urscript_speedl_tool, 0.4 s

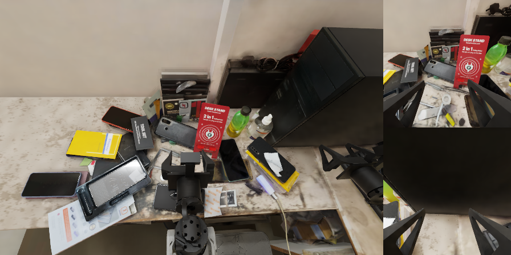R 485 453 189, -8 35 93, 100 2 8, 89. L 14 455 159, -3 36 93, 100 1 3, 89. Camera 586, 5 88 48, 100 -6 0

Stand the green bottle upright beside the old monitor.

speedl(in_tool([0.017, -0.056, -0.026, 0.13, 0.00, -0.06]), a=5) # right
rq_move(41) # right
speedl(in_tool([0.000, 0.000, 0.000, 0.00, 0.00, 0.00]), a=5) # left
rq_move(3) # left
